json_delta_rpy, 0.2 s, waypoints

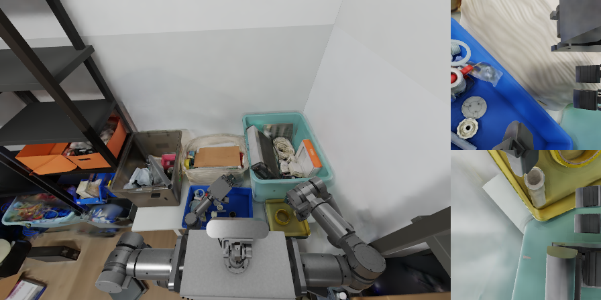R 367 -381 155, 20 -41 -89, -93 -38 -3, 58, tips -59 -59 141, -75 -126 141, -51 -144 139, -6 -90 64. L 452 57 207, 29 2 -96, 92 -28 28, 67, tips -58 74 135, -70 148 128, -49 176 130, -11 105 32. Camera -111 8 1214, 66 5 -75, 3 -100 -3

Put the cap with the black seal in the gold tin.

{"right": {"position": {"x": -0.7, "y": -0.8, "z": -1.3}, "rotation": {"roll": -0.1, "pitch": -0.3, "yaw": 0.2}, "grip": 0.48, "thumb": {"thumb_x": 0.2, "thumb_y": -0.8, "thumb_z": -0.5}, "index": {"index_x": 0.4, "index_y": 0.7, "index_z": -0.3}, "middle": {"middle_x": 0.4, "middle_y": 0.8, "middle_z": -0.3}, "ring": {"ring_x": 0.0, "ring_y": -0.1, "ring_z": 0.3}}, "left": {"position": {"x": 57.9, "y": 29.5, "z": 103.1}, "rotation": {"roll": -0.9, "pitch": -15.8, "yaw": 3.5}, "grip": 0.53, "index": {"index_x": 0.1, "index_y": -0.2, "index_z": 0.0}, "middle": {"middle_x": 0.1, "middle_y": -0.1, "middle_z": 0.0}}}
